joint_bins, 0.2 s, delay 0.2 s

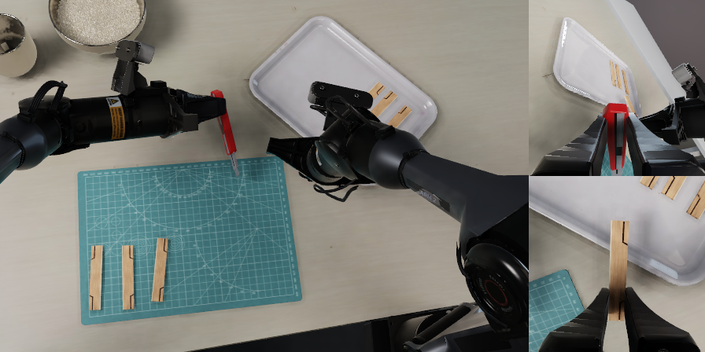R joints 30 96 -41 -14 34 59, 269 -215 48, 21 -11 -97, -43 -90 1, 13. L joints -31 120 -68 72 -58 -94, 358 -68 103, 14 -95 -29, -56 -32 76, 16. Camera -2 -1 850, 31 -15 -94, -16 -98 10

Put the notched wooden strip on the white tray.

115 150 95 128 143 139 0 128 128 128 128 128 128 0
